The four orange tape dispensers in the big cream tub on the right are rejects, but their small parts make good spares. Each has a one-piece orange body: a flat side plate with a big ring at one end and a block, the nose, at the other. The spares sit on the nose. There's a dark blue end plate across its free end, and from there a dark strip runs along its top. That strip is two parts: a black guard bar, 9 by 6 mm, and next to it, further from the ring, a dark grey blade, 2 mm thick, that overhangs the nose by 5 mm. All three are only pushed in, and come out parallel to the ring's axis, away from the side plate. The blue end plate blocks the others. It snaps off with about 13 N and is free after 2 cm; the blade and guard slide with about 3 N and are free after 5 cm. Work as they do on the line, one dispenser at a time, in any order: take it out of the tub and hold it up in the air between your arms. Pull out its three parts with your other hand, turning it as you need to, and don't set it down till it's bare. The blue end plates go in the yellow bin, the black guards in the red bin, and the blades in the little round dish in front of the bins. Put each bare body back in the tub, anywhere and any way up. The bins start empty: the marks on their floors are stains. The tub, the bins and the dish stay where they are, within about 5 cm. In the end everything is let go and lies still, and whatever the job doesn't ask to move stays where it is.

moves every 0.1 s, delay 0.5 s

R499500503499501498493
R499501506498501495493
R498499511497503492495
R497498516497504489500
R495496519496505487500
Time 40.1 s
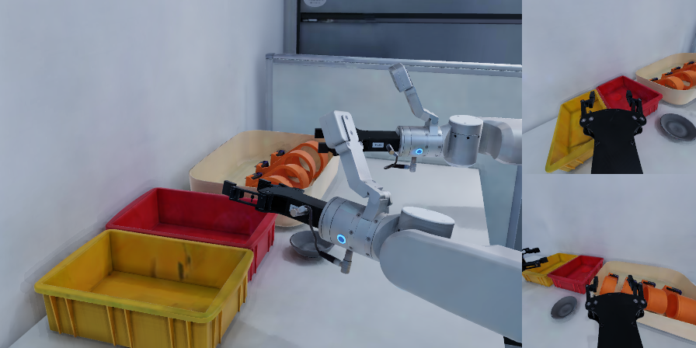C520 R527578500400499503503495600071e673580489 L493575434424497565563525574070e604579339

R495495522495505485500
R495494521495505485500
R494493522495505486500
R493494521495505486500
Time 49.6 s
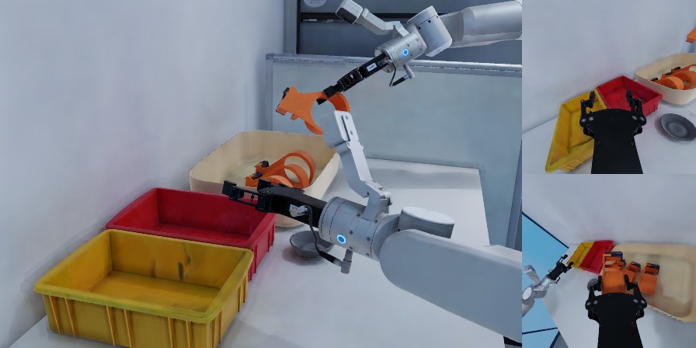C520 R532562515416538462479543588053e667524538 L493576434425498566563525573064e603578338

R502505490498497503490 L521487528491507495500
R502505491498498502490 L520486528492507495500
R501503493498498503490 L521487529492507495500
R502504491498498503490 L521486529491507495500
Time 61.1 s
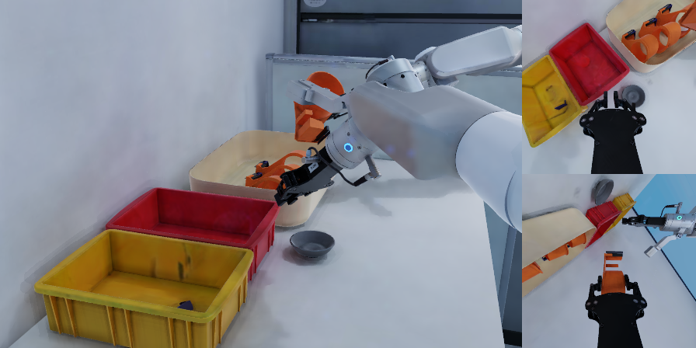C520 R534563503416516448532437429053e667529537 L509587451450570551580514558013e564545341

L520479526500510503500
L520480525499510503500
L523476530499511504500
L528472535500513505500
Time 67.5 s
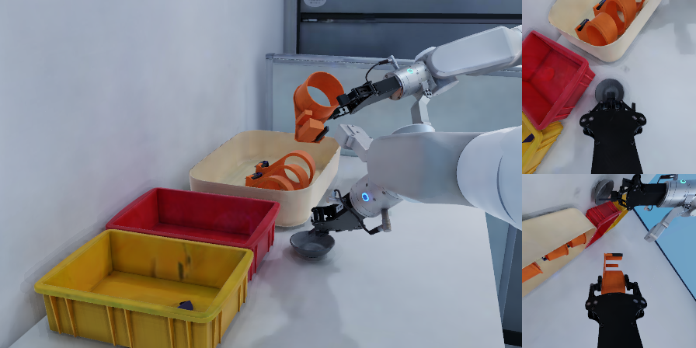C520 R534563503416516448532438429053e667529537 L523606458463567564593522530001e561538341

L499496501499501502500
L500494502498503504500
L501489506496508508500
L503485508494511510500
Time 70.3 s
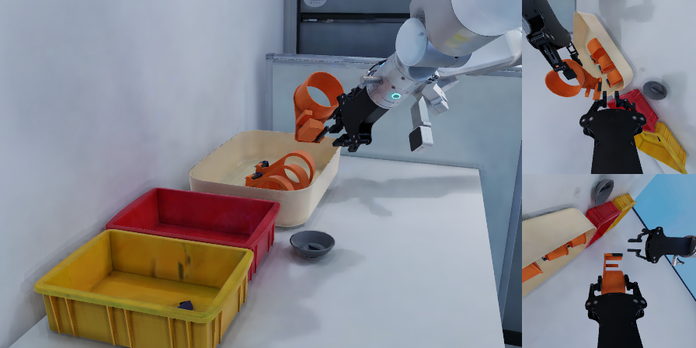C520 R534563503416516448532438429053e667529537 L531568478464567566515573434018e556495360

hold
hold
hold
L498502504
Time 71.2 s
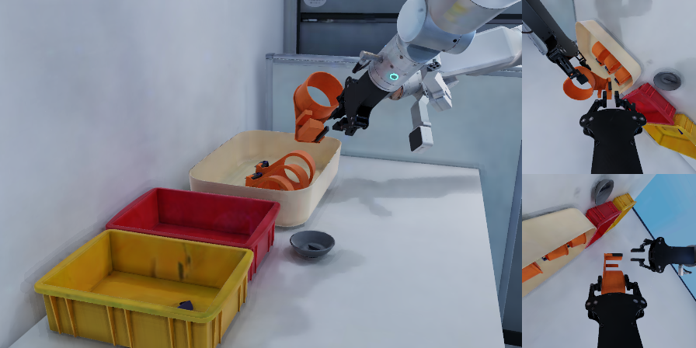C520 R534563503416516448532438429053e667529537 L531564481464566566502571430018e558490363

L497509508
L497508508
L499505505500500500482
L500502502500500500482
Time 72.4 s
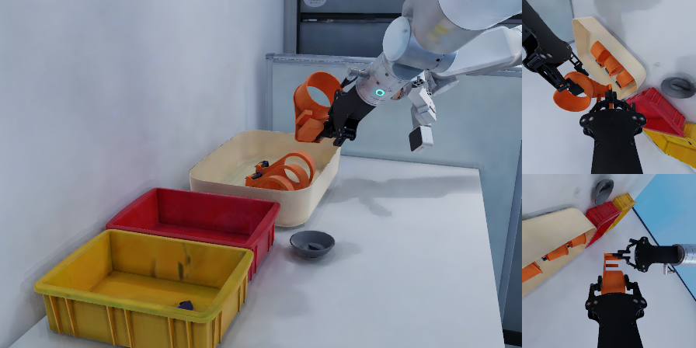C520 R534563503416516448532438429053e667529537 L528571487463565566501572430008e557494369

R500501503 L512479482
R500501503 L510483485
L505491492
L500496497
hold
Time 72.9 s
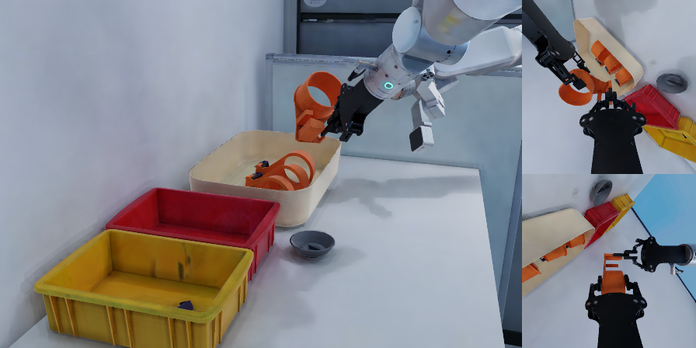C520 R534563502416516448532437429053e667529537 L530566482463565566501571430008e557492365

hold
L498501498501497498492
L496502496502495497492
R500500499488503492490 L492506493503491494492
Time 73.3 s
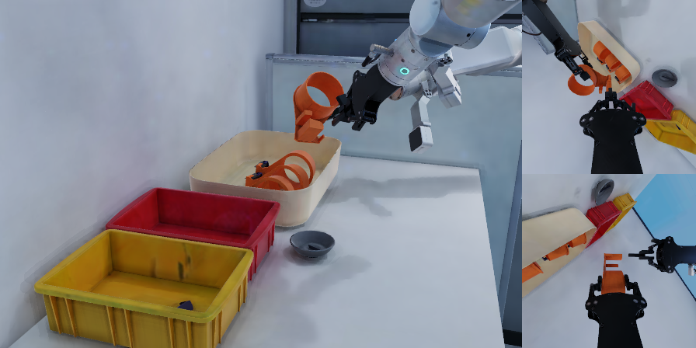C520 R534563503416516448532438429053e667529537 L534561477463565567501572430008e558488359

R500500499475505485490 L488509490504488491492
R500499498467506480490 L486510489505486490492
R500501500462507476490 L485510488505484490492
R500500499460507475490 L485511488506484489492
R500501499460507475490 L485511489506485489492
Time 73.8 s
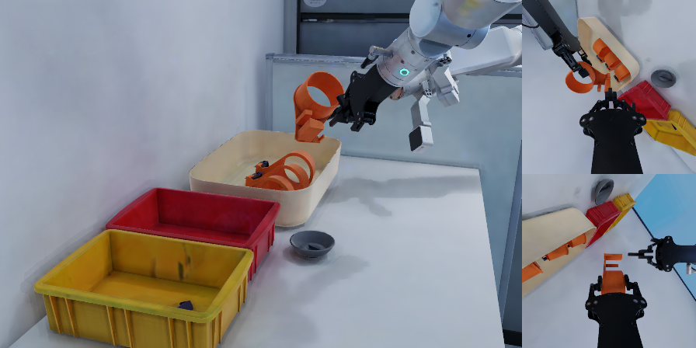C520 R534563503415516449527431433053e667529537 L532562476461565565509573432008e558490358

R500501498461507475490 L484512489505485489492
R500501498461507475490 L485511491505485490492
R500500497460507476490 L484511493506484490492
R500501497460507476490 L485512494506484489492
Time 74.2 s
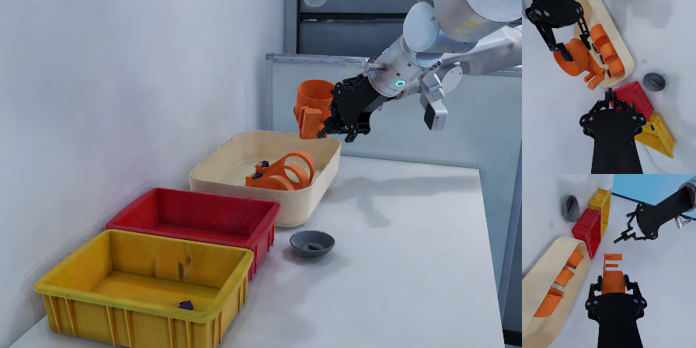C520 R534563503415516449498404473053e667530536 L527565472458566562530575441008e557495355

R501502496460506475490 L484513494505484489492
R501502496460506475490 L484513495505485489492
R501500496466506479490 L484514498506485489492
R500499496471505482490e502507498 L485514499506484489492e499526506
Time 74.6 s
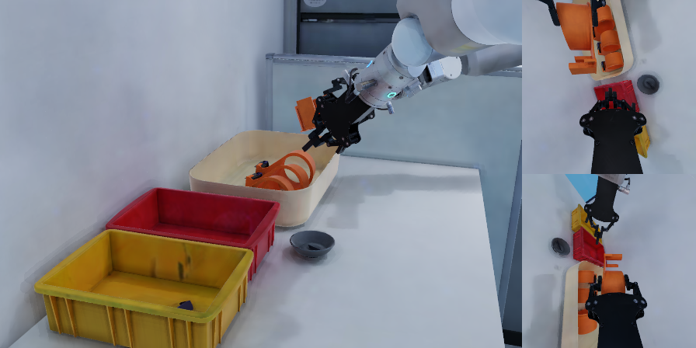C520 R534563504415516450460418542053e667530536 L520570468454568557556572458008e555503353

R499498501484503488490e502505498 L485515500505484489492
R497498506496502494490 L486515502505485489492
R494496516499505491490 L485515503505485489492
R491493524499507487490 L484515503506485489492
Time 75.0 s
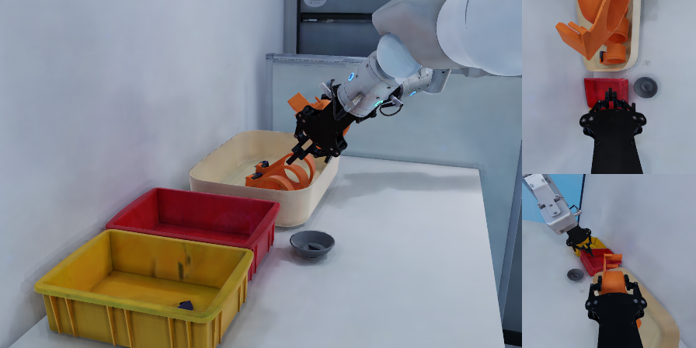C520 R534564504415516449447466578053e668530536 L513574466453571552572565476008e554510354

R489490529499508486490 L484515502506485489492
R488490531499508486490 L485516501505484489492
R488492530499509486490 L485515502505484489492
R487493529499510486490 L486515503505485489492
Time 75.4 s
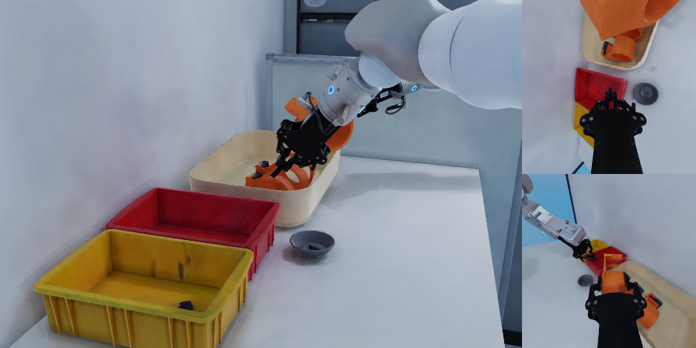C520 R534564505416522451448492585053e668531536 L507579466453575547584554498008e554519357

R487496528499510486490 L486516502505485489492
R486497528499510487490 L487517502506484489492
R486501529499511487490 L488518500506484489492e503507516
R486504528499512487490 L490519499505485489492e503504516
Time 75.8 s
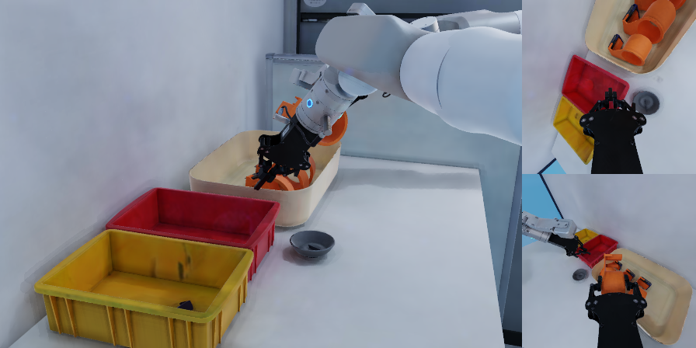C520 R531564519418544462461506592053e664528537 L499585466455579542589538524008e555527364

R487507528500512487490 L487517497504485491492
R487508527500512488490 L490518499505484490492
R486511527500513488490 L491522498505486489492
R487513526500513488490 L491523498505488490492
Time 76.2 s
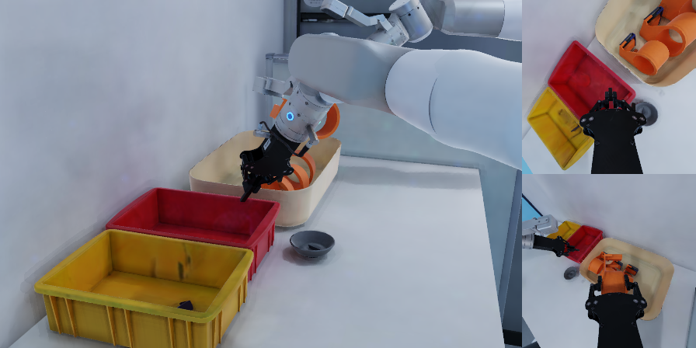C520 R527566530424559472476514596053e657528537 L494590467458582539587524544008e557532370

R487515524501512489490 L490520498503491494492
R487515524501512490490 L493518499502496497492
R488520519501511491490 L496510500e500495506
R488524514501510492490 L498505498e499494502
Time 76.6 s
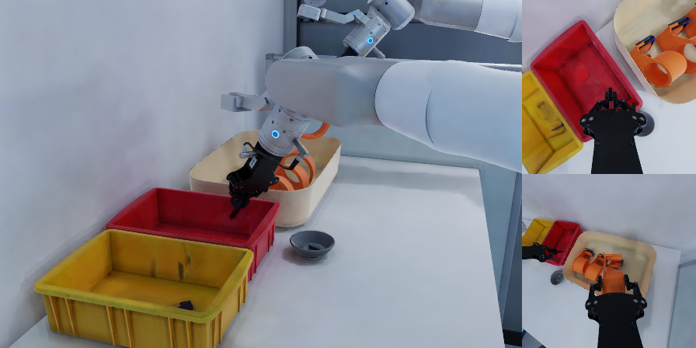C520 R523571545435575488501517599053e643527534 L489599466463586535576506565008e559535377

R490530505500507494490 L498499499
R491532499500505496490
R493528498501503497490
R495524497
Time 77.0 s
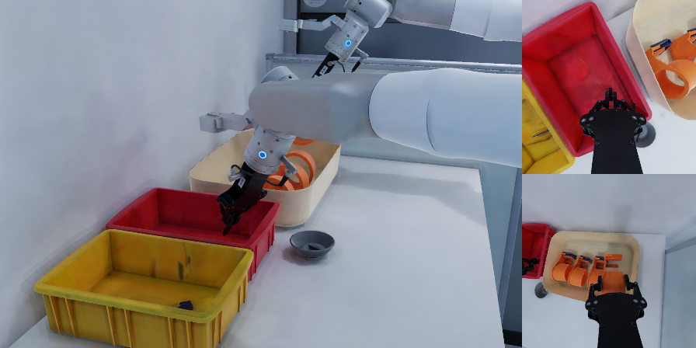C520 R520578555445584498519514597053e631526529 L486605465465586536571499571008e560536382

R496516497 L500498500
R497513498 L500497500
R497508499500500500514e496496497 L500499500500500500514
R498505498500500500510e498495499 L500501500500500500511
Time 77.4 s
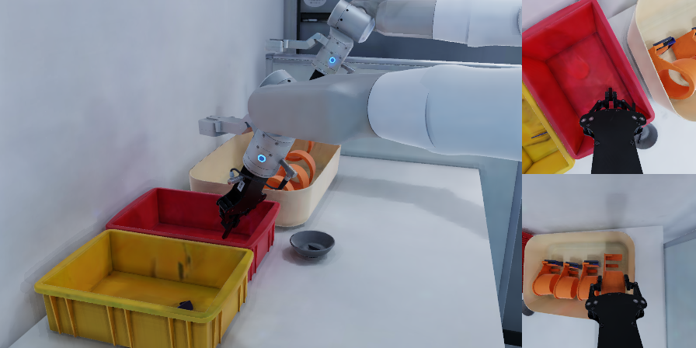C520 R517589558452588504529512595053e621526523 L485605465465587536571500571008e560535382

R500499502502500500508 L500500500500500500508
R499497501 Le498494501
R501493499 L501494500501502501500e496492494
R502489499 L498487498500504503500
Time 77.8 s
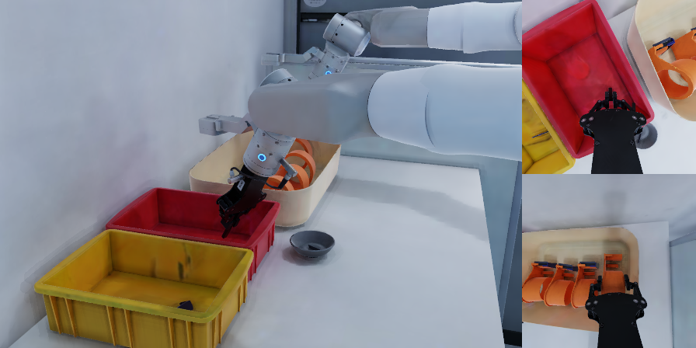C520 R516597557453588504530513594053e618527520 L485605465464586536571500571009e560534382

R505481498 L506478497504507505500
R507475497 L514472496506511507500
R508473493 L521477490506511506534
R509475490 L527483489506511505534
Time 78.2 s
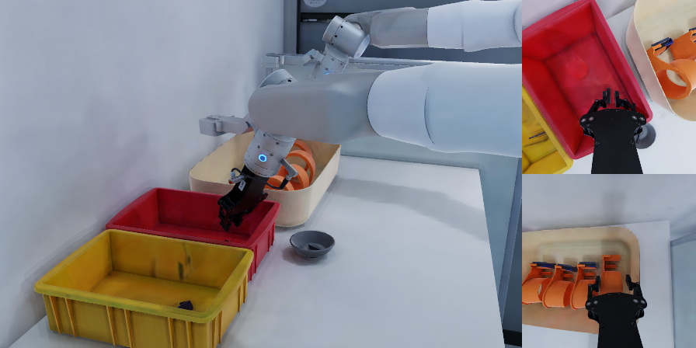C520 R516596558453588505531510595062e618526520 L486605465465586536571499570018e559534380

R508481483 L530486489505511505523
R508486479500499502500e521499512 L530487488505511505506
R507492475e520498512 L530488488505510505500
R509496482503499501500 L528491488504509504500
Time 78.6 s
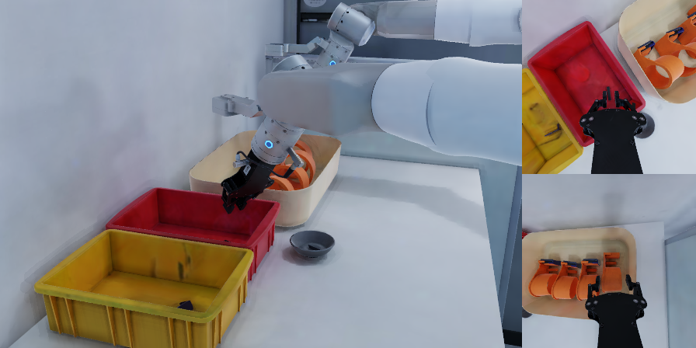C520 R519587557454588506531510594062e624526525 L490594463462580546580502560028e557532366

R504497486 L521496492503506502500
R504498485 L517497494502505502500
R503497485e508493505 L516498494502505502500
R502497485500500501500e508490506 L515498495502505501500
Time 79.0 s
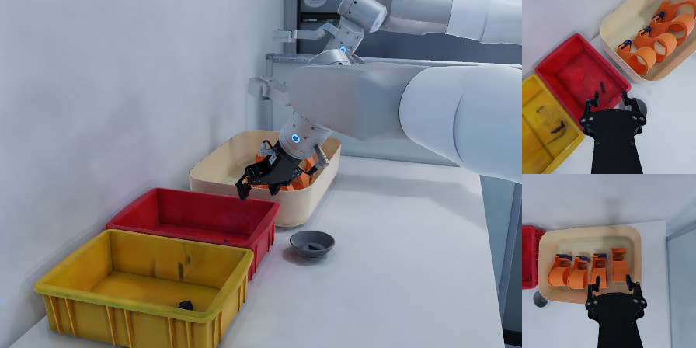C520 R523581549452588505531511594062e631527529 L500587459463572558587506548051e557532349

R503496491 L513499495502504500500
R502496492501499501500 L511499496501503500500
R501498492 L510500496501502500500
R502499493 L510501497501502500500e504503493
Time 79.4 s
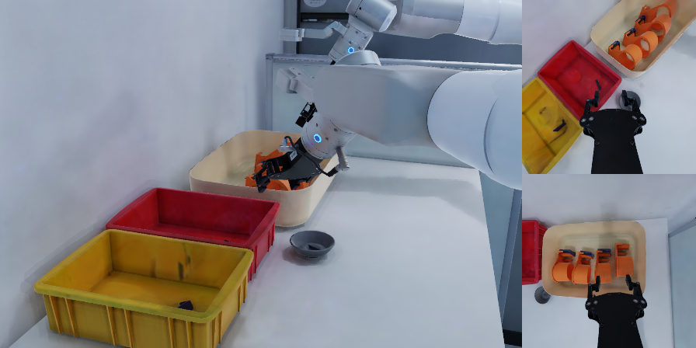C520 R524581542451587505530511595062e635527531 L507583456464568564591509541051e559531340

R502499492501500501500e504491503 L509501497501503500500
R501498492e505490504 L510501498501503500500
R501497496 L507501498
R500497498 L505503499
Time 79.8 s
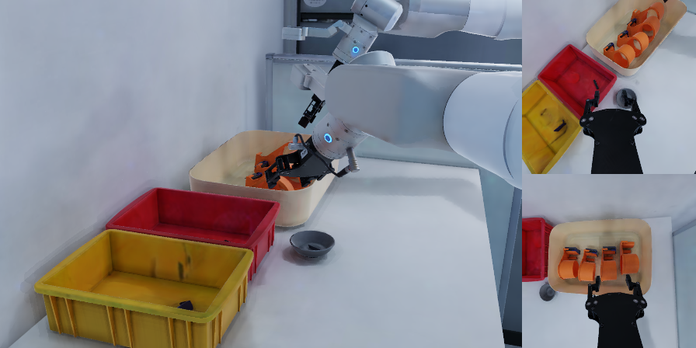C520 R526579539451587506529510595062e637524533 L510581455466566567592510537051e560530336

L503504500
L503504500
L503504500
L503504500
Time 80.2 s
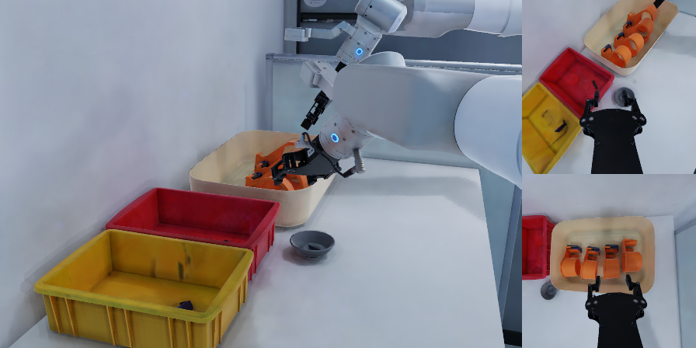C520 R526579536450587507529509595062e639523533 L512580454466564569593512534051e561531334

L503502500
L502501500
hold
hold
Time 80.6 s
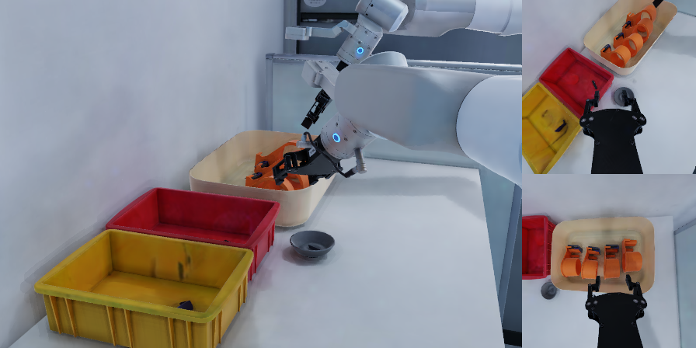C520 R526579536450586507529509595062e639522533 L512580454466564569593512534051e562531333

hold
hold
R498508500
R496516500
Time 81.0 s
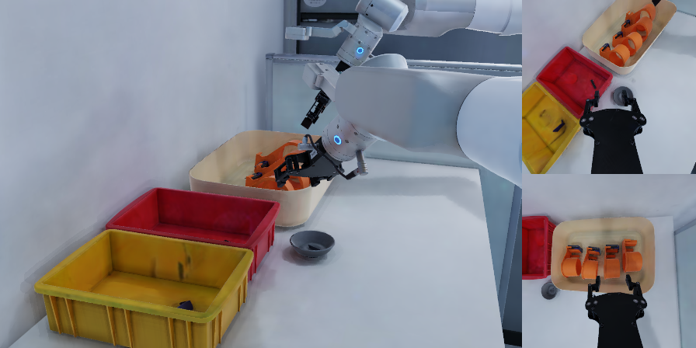C520 R526579536450586507529509595062e639523533 L513581454467564569593511534051e562531333

R493528499
R490534499
R489533499
R488530500
R489522500
R492518499
R496509499499501500460
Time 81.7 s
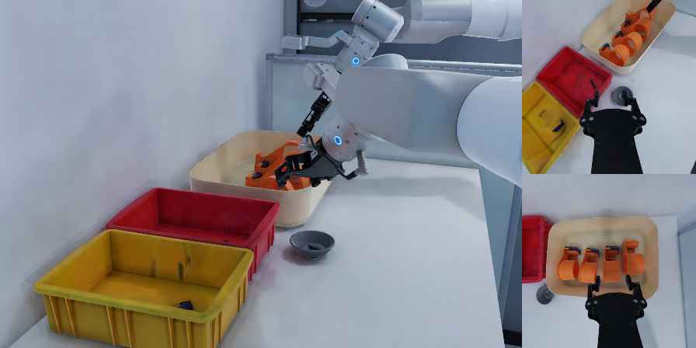C520 R523587536449586507529509595062e636525532 L513581454467565569593511534051e562531333

R499505499499500500460
R500502500500500500460
R501502500500500499460
R501502499500500499460
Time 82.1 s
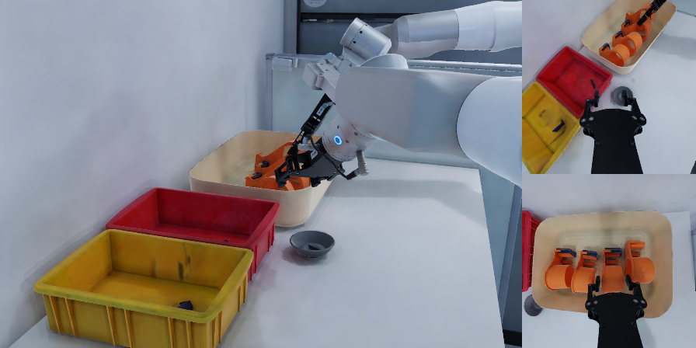C520 R519595537450586507529509595062e632528529 L513581454467565569593511534051e562531333

R501495499
R502489499
R503471499
R503456501e507480508
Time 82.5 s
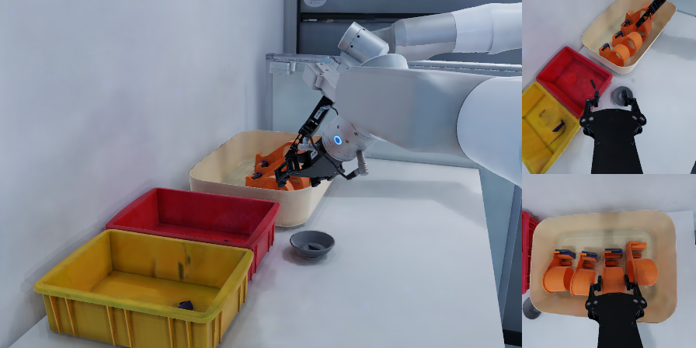C520 R518597537450586507530510595053e631528529 L513581454467565569593511534051e562531333

R502448501e507477508
R503449503
R502462502
R500472501
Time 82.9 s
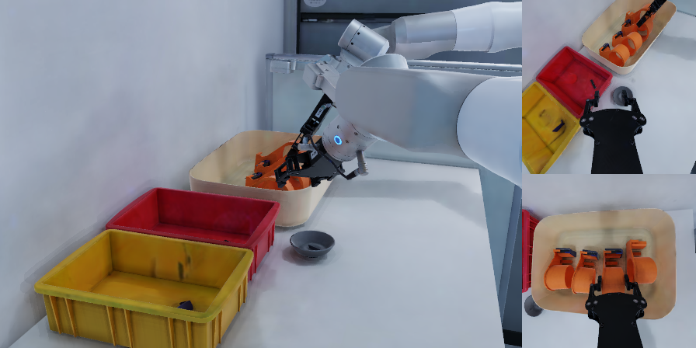C520 R520593536452587507530509595053e631526529 L513581454467565569593511534051e562531333

R500487501
R499493501
R500497501
R500497501
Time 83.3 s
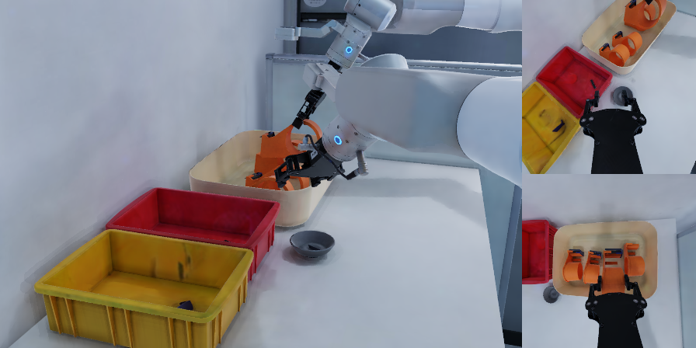C520 R521575536451587507530510595053e633520531 L513581454467565569593511534051e562531333

R500497501
R499497501
R499498500
hold
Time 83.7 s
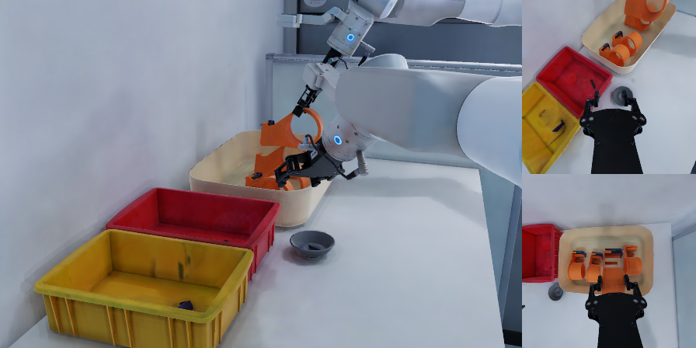C520 R522573536450587507530510595053e634519532 L513581454467565569593511534051e562531333

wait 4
R500500499
R502499496499498503490
R503498492497496506490
R507498489495493508490e525497510
R509498485494491511490e530497511
R512497485495491512490
R513498484494491513490
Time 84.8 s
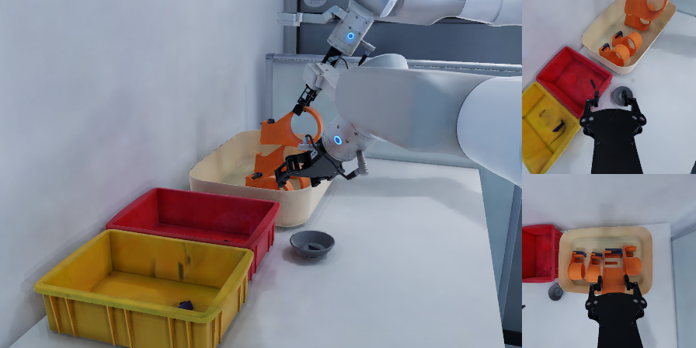C520 R521572535449586506529510595053e635518532 L513581454467565569593511534051e562531333

R513499482493490513490
R513499482493490513490
R512499482494491513490
R512499482494491513490
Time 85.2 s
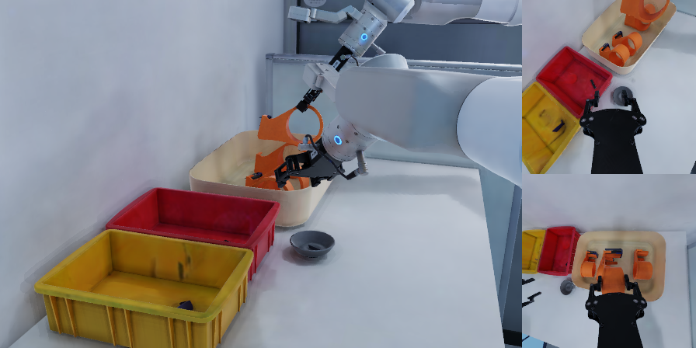C520 R522569529437577494516521597053e644518535 L513581454467565569593511534051e562531333

R513499482494491514490
R513501482494491514490
R512503484495493511490
R510504487495494509490
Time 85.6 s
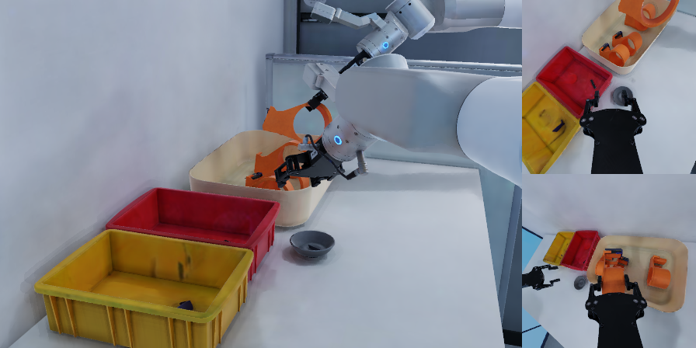C520 R526566520423559475493532595053e657520538 L513581454467565569593511534051e562531333

R508503489496495507490
R507504492497497506490
R506503494498497505490
R506504493498497504490
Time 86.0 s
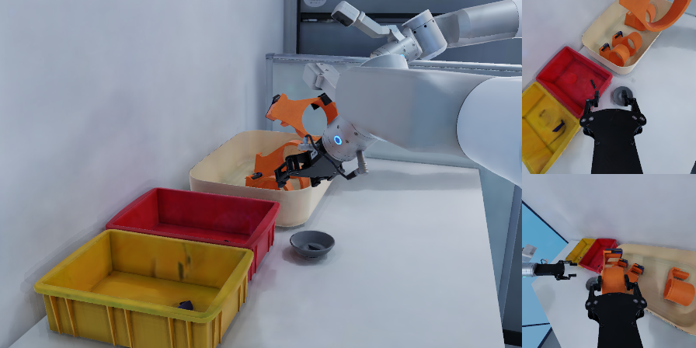C520 R530563512417538460474536590053e663521538 L513581454467565569593511534051e562531333

R504502495498498504490
R504503494498498504490
R504503494498497504490
R505503493498497504490
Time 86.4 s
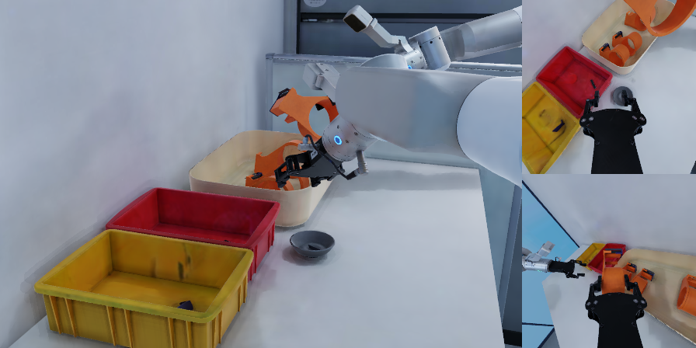C520 R532562507416527453464537586053e665523538 L513581454467565569593511534051e562531333

R503503496512496510490
R502505498525494516490
R501503499534492521490
R500502500540492525490
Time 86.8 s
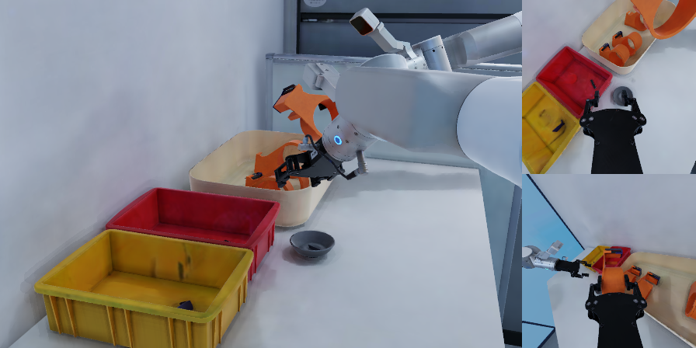C520 R533561505416520450459536584053e666523538 L513581454467565569593511534051e562531333

R500500500541492526490
R501501500541491526490e501505499
R500500501541491526490e501506499 L502497505
R500501501540492526490 L504493509500501501500
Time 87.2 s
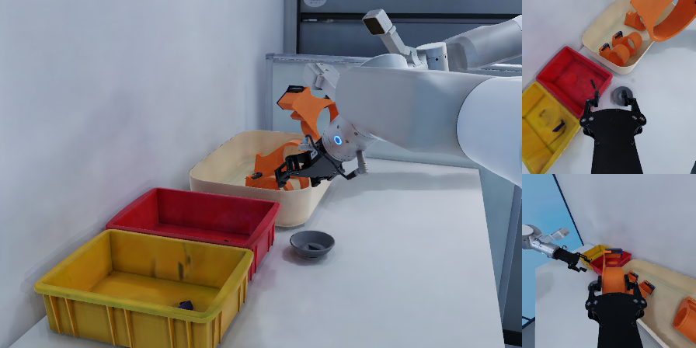C520 R534562504416517448448505585053e665524538 L513581454467565569593511534051e562531333

R501501499538492524490 L510485519499503502500
R500500499536492523490 L512480526498504504500
R500500500525494516490 L511482524500504503500
R500500500522495514490 L511482523500503503500
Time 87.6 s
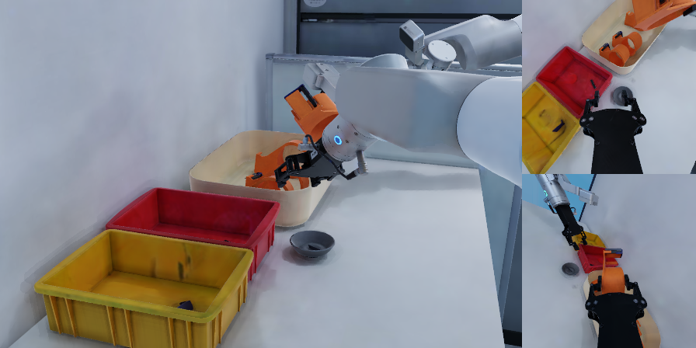C520 R534562504416518448450436558053e665524538 L513581454467565569593511534051e561531334

R500500501527495517490 L512481524498503503500
R500499500526495517490 L514478528499504503500
R501499500513497509490 L508486517500502502500
R501500500513497508490 L506490513499502502500
